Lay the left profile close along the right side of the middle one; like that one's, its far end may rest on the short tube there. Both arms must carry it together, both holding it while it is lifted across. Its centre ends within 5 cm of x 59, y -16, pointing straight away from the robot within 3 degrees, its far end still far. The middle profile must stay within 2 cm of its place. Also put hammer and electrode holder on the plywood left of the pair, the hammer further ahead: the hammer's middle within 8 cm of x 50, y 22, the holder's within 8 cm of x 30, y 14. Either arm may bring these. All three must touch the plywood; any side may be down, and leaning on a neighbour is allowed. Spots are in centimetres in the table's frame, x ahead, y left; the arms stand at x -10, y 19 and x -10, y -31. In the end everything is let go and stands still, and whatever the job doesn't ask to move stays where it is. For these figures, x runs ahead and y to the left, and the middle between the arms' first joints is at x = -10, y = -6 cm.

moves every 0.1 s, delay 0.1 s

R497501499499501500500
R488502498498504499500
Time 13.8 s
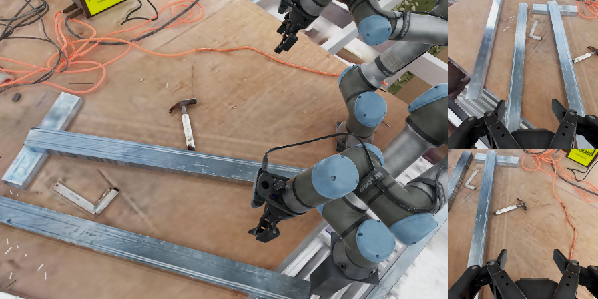C560 R539719484455589509515498599087 L515719330455589508518500598088

R474505496496508497500
R459509494494513496500
R446515492491516495500
R435523491490520494500
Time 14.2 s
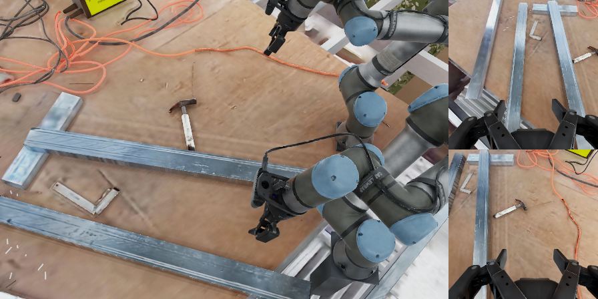C560 R527723482460591509529503596087 L515719330455589508518500598088

R427532491489523492500
R421544490490526491500
R418555491489528491500
R417566491490529491500
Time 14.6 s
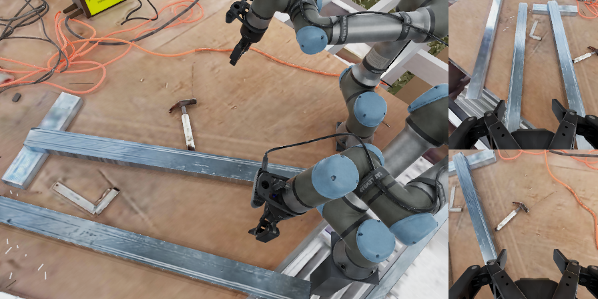C560 R500737478473596507557511581087 L515719330455589508518500598088

R419576493491530491500
R424585494492529490500
R432590496493529490500
R441592497493527490500
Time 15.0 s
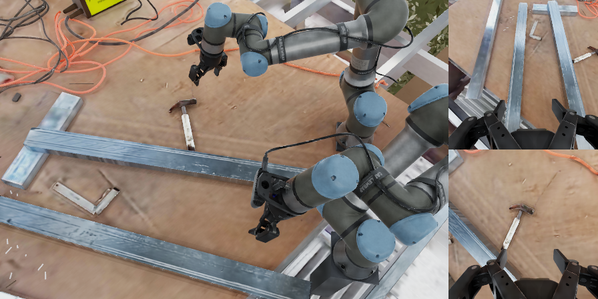C560 R472766475487599504584509554087 L515719330455589508518500598088

R451589497495525491500
R461583498496522492500
R471571499498518494500
R480555500498514495500
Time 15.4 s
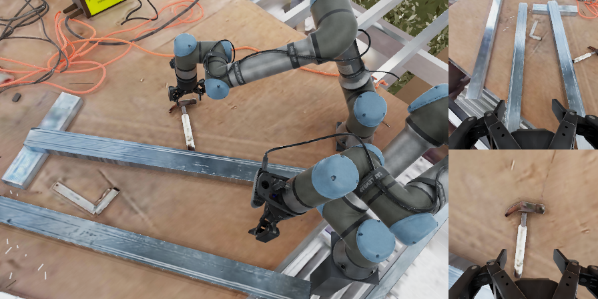C560 R456798474498600501597501526087 L515719330455589508518500598088

R489535500499508497500
R495516500499504499500
R499504501
hold
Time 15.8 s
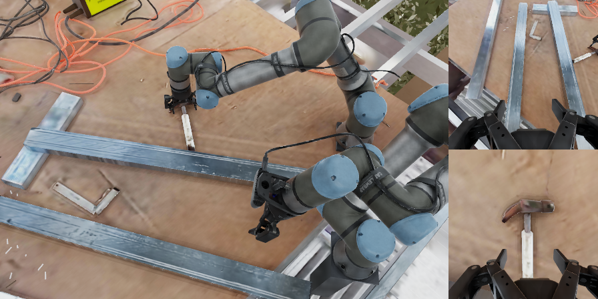C560 R454804474500600500598500521087 L515719330455589508518500598088

hold
hold
hold
R500507499500500500490
R500512498500499500490
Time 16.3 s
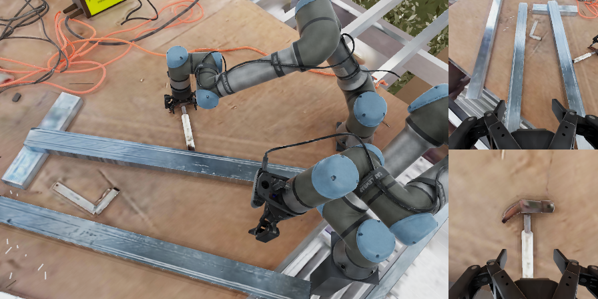C560 R454804474500600500598500521087 L515719330455589508518500598088

R499514498500499500490
R500515498
R500516499
R500518498
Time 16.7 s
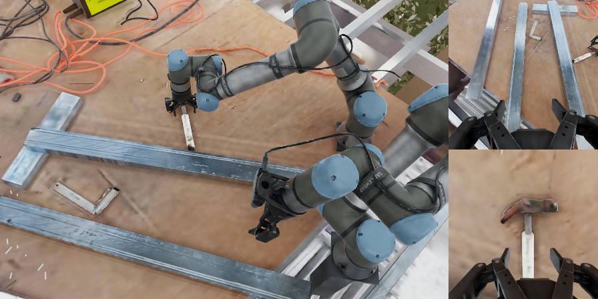C560 R454810474499600500598501521077 L515719330455589508518500598088

R500515498
R500516498
R500517499
R500519499
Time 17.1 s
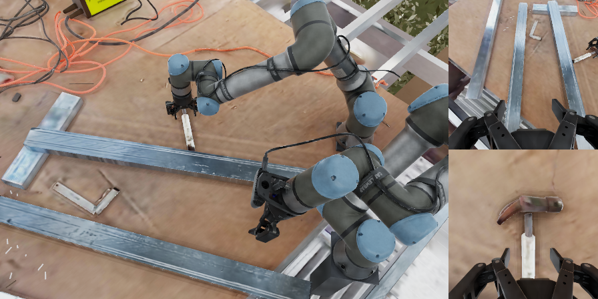C560 R454815473499600500598501521077 L515719330455589508518500598088

R500518499
R500517499500499499500
R500511499
R500505499
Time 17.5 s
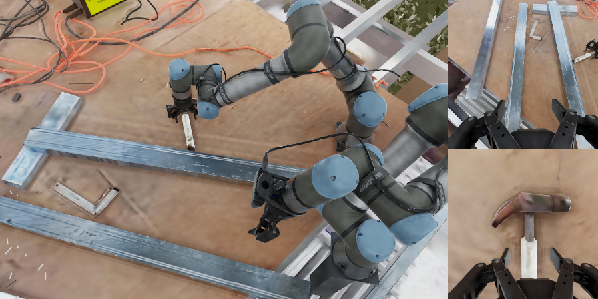C560 R454820473500600500598500522077 L515719330455589508518500598088

R499500499500500500460
R499500499500500500460
R500500499500500500460
R500501500500500500460
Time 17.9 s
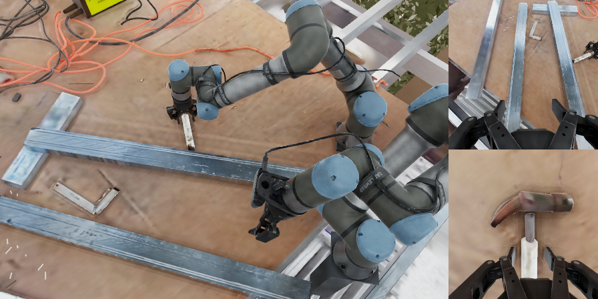C560 R454820473500600500598500522043 L515719330455589508518500598088

R500501500500500500460
R500501500500500500464
R501501500500500500468
R501501500500500500468
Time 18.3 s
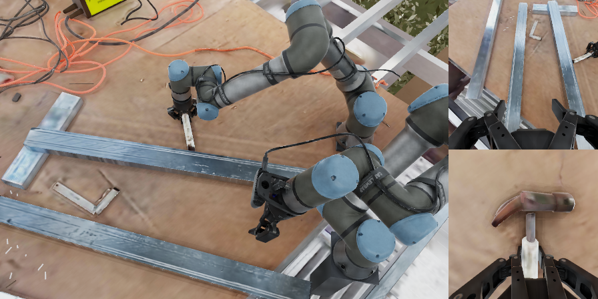C560 R454820473500600500598500522032 L515719330455589508518500598088

R501501500500500500468
hold
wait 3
R501495500
R501489500
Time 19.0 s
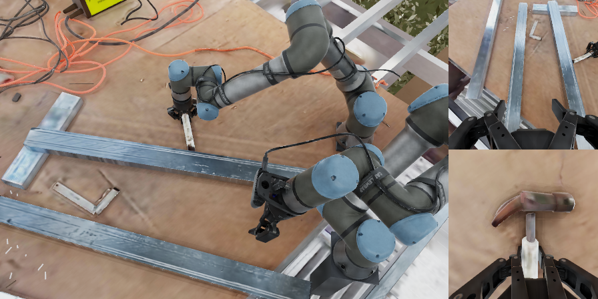C560 R454820473500600500598500522032 L515719330455589508518500598088

R501483500
R499479500500500501470
R498479500500500501471
R498479500500500501471
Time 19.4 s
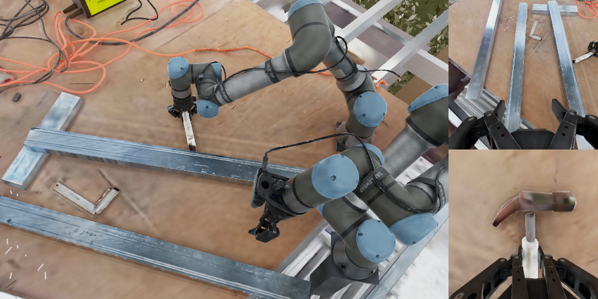C560 R454815473501600500598499522029 L515719330455589508518500598088

R498481500500500501471
R498481500
R498480500
R498479500
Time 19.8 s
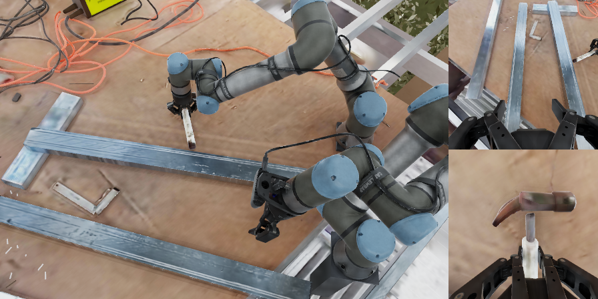C560 R454809473501600500598499522029 L515719330455589508518500598088

R499479500
R499479500
R498478500
R498480500
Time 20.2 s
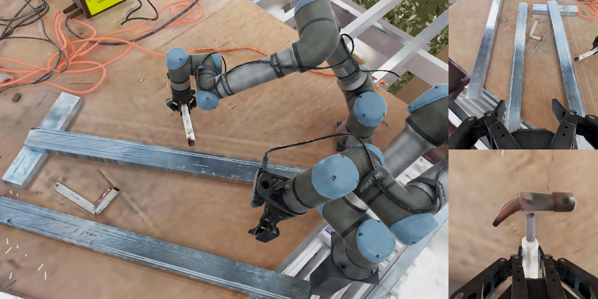C560 R454804473501600500598499522029 L515719330455589508518500598088

R498481500
R499481500
R499479500
R499479500
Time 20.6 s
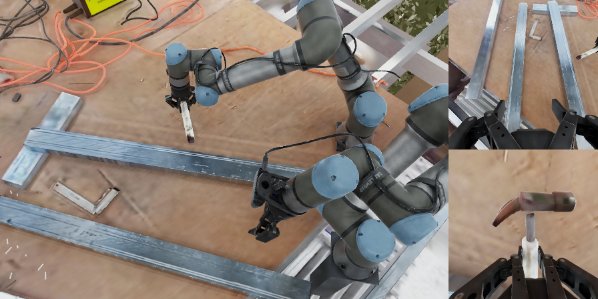C560 R454798473501600500598499522029 L515719330455589508518500598088

R498479500
R498479500
R499480500
R499486500
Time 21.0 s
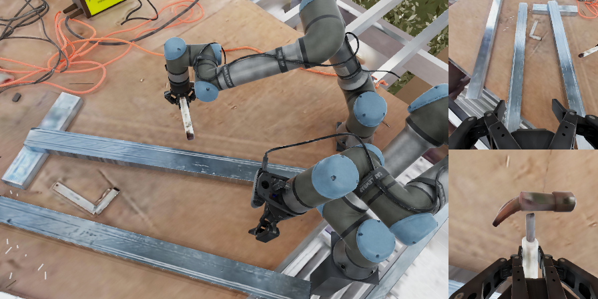C560 R454793473501600500598500522029 L515719330455589508518500598088

R499492500
R499496500
R499497500
R499497500
R499497500
R499497500
R499498500
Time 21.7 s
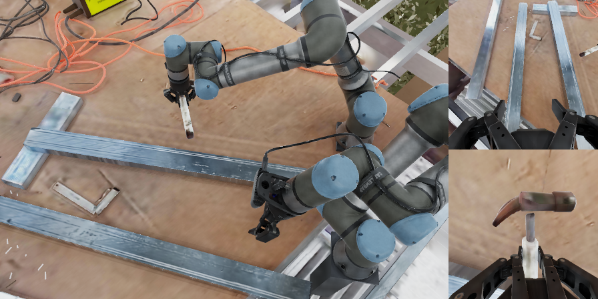C560 R454791473500600500598500522029 L515719330455589508518500598088

hold
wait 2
R496500486500497500490
R485503447500488500490
R476508391500476500490
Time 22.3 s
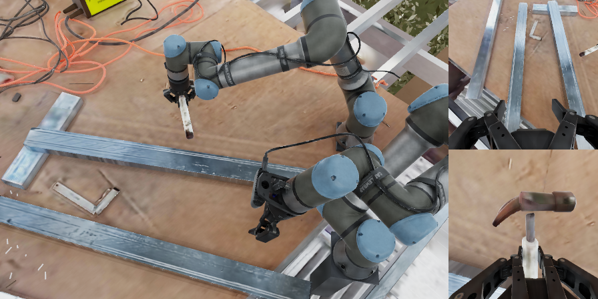C560 R452790468499600500597501526029 L515719330455589508518500598088

R475515340500466499490
R487512384500476499490
R497513371500474499490
R511515355501471499490
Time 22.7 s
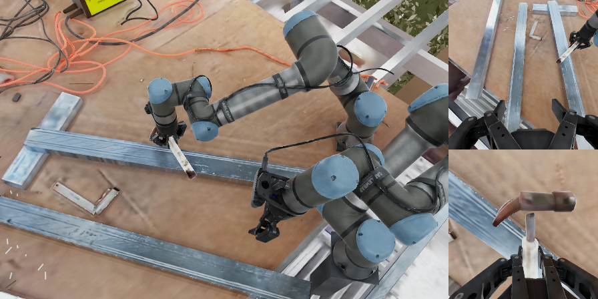C560 R446793424500600500583501555029 L515719330455589508518500598088

R510513367500473499490
R521514384501476499490
R525513401500479500490
R529513395500479500490
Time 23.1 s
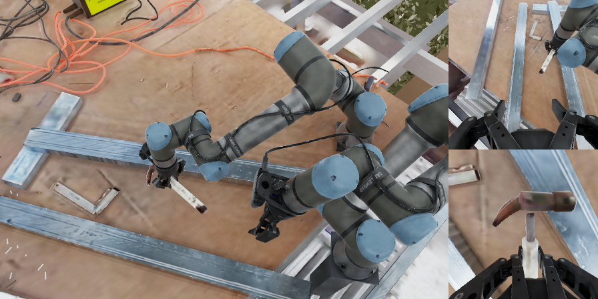C560 R453797373500600500558500581029 L515719330455589508518500598088

R516508454500491500490
R504504490
R501503501
R500503501
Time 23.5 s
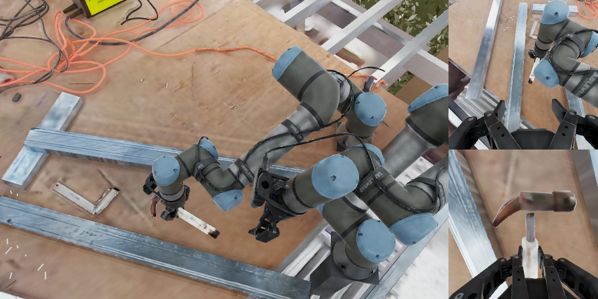C560 R457799361499600500552500585029 L515719330455589508518500598088

R500503501
R500503501
R500502501
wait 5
R500506500
R500512500
R500517500
R501518500
R501518500
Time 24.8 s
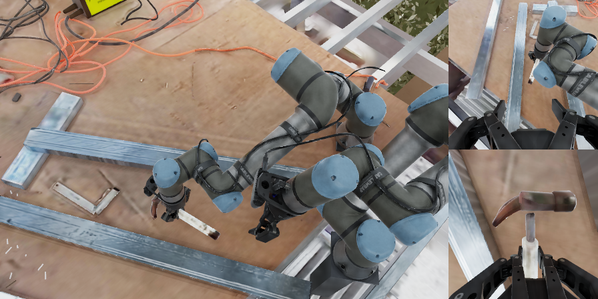C560 R457804362499600500552500585029 L515719330455589508518500598088

R501516500
R500516500
R501517500
R501518500
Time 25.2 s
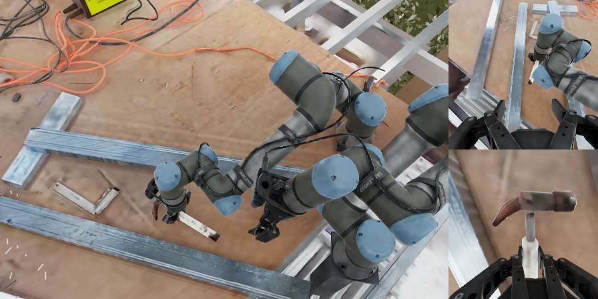C560 R457809362499600500552500585029 L515719330455589508518500598088

R501518500
R500517500
R501516500
R501512500
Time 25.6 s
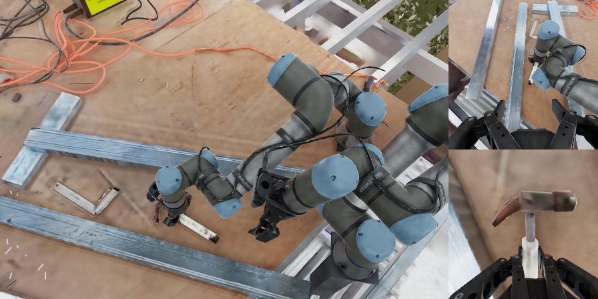C560 R457815362499600500552500585029 L515719330455589508518500598088

R501509500
R500508500
R501508500
R501505500
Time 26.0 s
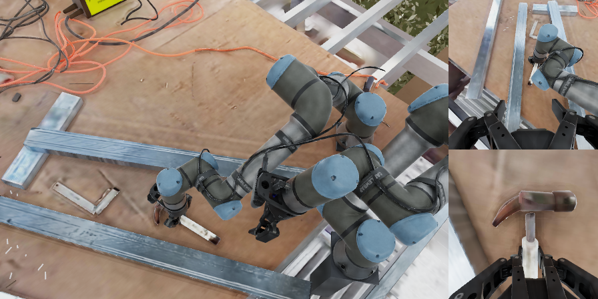C560 R457818362499600500552500585029 L515719330455589508518500598088

R501503500
R501501500500500499525
R501501500500500499525
R500500500500500500525
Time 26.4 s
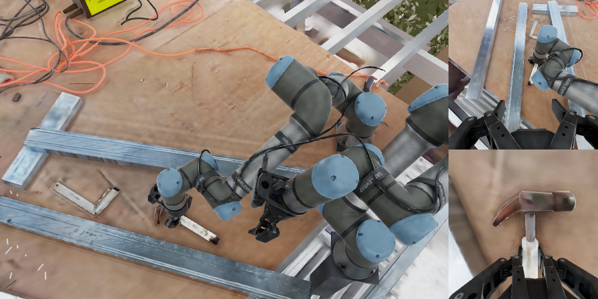C560 R457819362500600500552500585037 L515719330455589508518500598088

R500501500500500500516
hold
hold
hold
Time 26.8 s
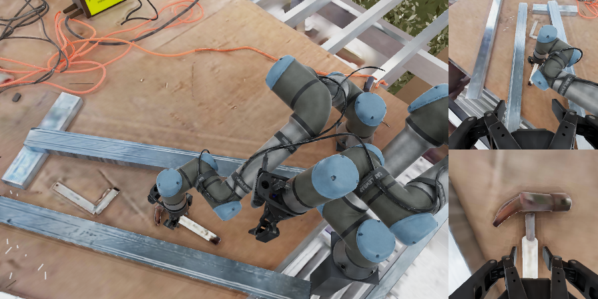C560 R457819362500600500552500585053 L515719330455589508518500598088

hold
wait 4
R500494500500500500534
R500488500500500500534
R500482500500500500534
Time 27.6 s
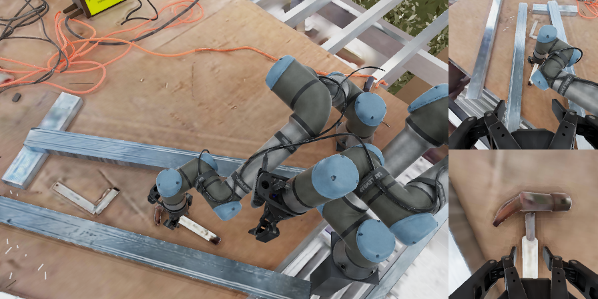C560 R457818362501600500552500585068 L515719330455589508518500598088

R499479499500500501520
R499480499500500501507
R499480500
R500485500
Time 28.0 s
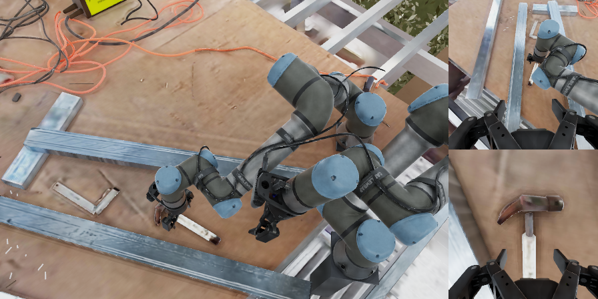C560 R457812362500600500552500585088 L515719330455589508518500598088

R500485500
R499484499
R499480499
R499480499
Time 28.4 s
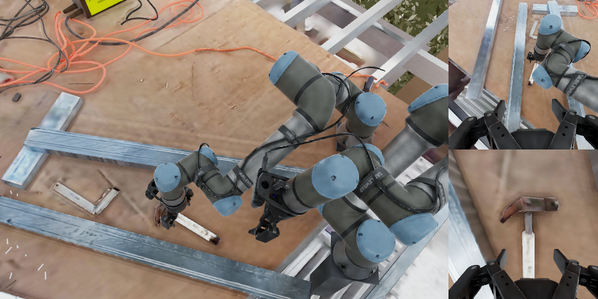C560 R457806362500600500552500585088 L515719330455589508518500598088

R500480500
R500480500
R500485500
R500485499
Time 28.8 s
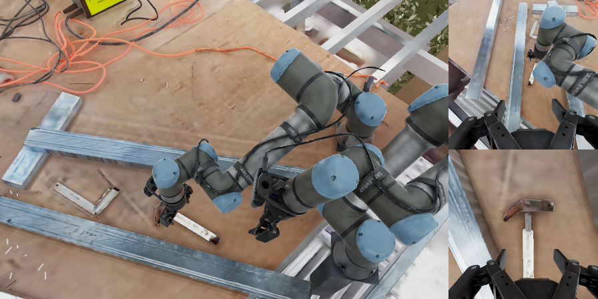C560 R457801362500600500552500585088 L515719330455589508518500598088

R500484499
R499480499
R499480500
R499480500
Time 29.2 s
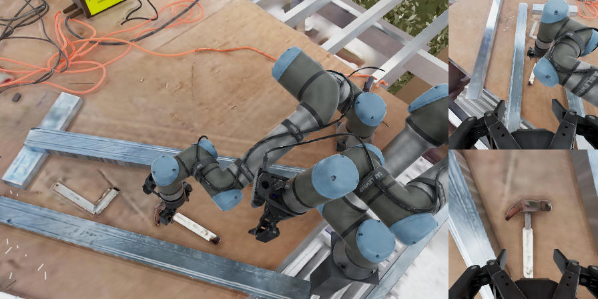C560 R457797361500600500552500585088 L515719330455589508518500598088

R500480500
R500485500
R500491500
R500496500
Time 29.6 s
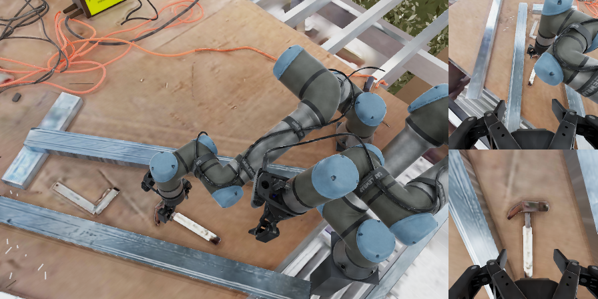C560 R457792362500600500552500585088 L515719330455589508518500598088

R499497500
R499497500
R500497500
hold
hold
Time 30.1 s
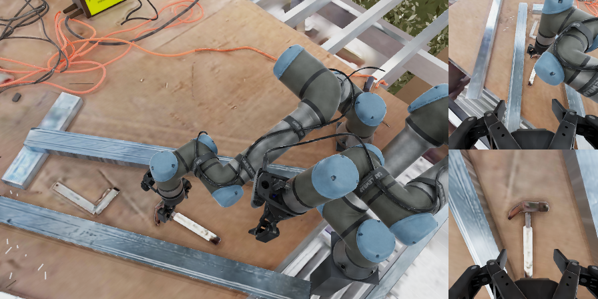C560 R457791362500600500552500585088 L515719330455589508518500598088

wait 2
L500501499
L499504497502497498500
L497508493504494496500
L496513490507490494500
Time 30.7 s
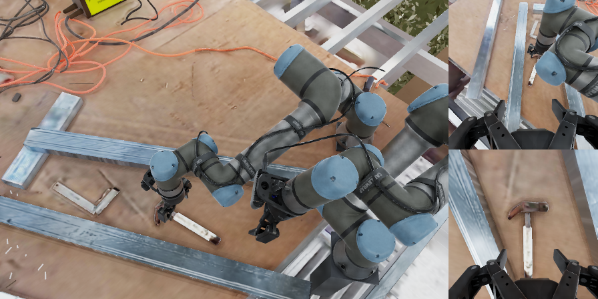C560 R457791362500600500552500585088 L515720329456590509515497599088

L494517486509487493500
L494521483511484491500
L494525480513481488500
L494528477514478486500
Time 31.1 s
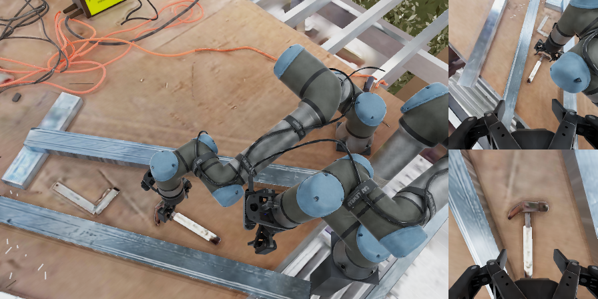C560 R457791362500600500552500585088 L513727323464592513495484599088

L495532475515475485500
L496535473515473483500
L498537472516471482500
L499538472517469480500
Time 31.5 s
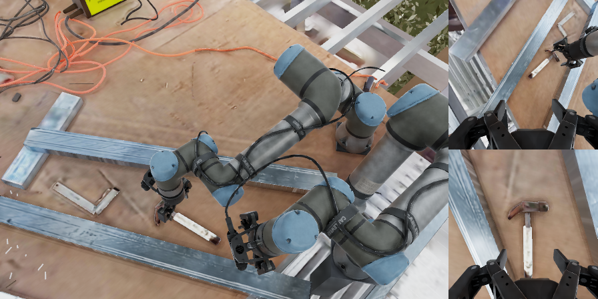C560 R457791362500600500552500585088 L511739314478595522460471587088

L502540471517467478500
L504541472517466476500
L506542472517466474500
L508542473516466473500
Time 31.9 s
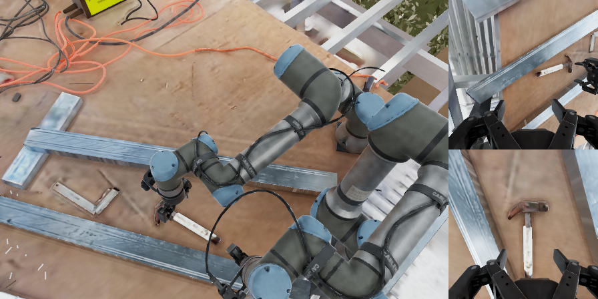C560 R457791362500600500552500585088 L513754304493593536421473554088

L510542474516466472500
L513541475515466471500
L515540477515466470500
L516538479515467468500
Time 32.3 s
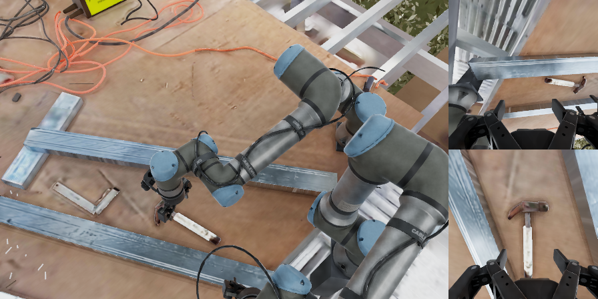C560 R457791362500600500552500585088 L517769295505584554401499512088

L517537481515468467500
L517535483514470467500
L518533485514473467500
L518531487513475467500
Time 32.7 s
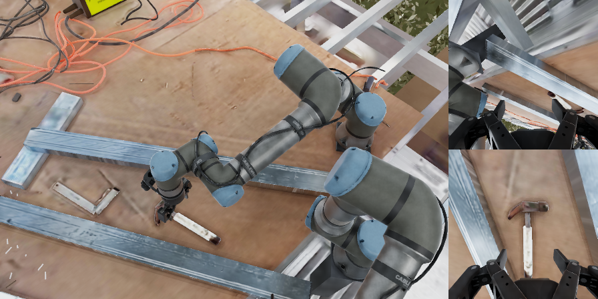C560 R457791362500600500552500585088 L523782289513568572411540478088

L518529488513477467500
L518527489513479468500
L517524491513481470500
L516521492512483471500
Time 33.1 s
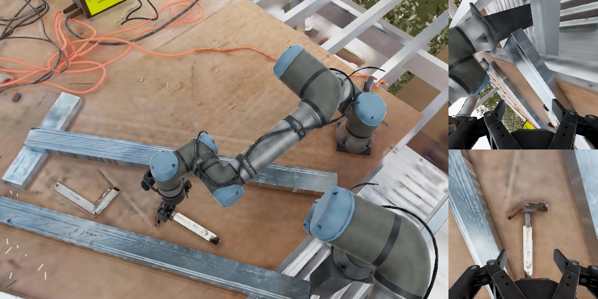C560 R457791362500600500552500585088 L530792285515549586442575468088

L515519494511486473500
L513517494511488475500
L512515495510490478500
L510512496509491480500
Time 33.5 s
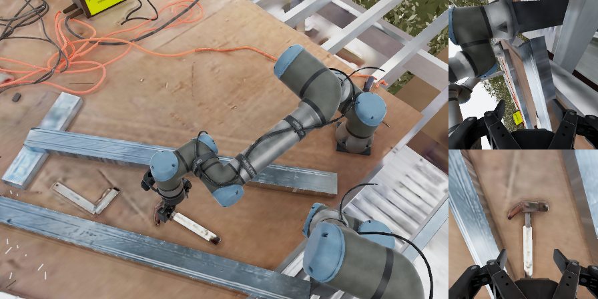C560 R457791362500600500552500585088 L535798283513532594474592472088

L509510497507493483500
L507508498506495487500
L505506498504497490500
L503503499503498494500
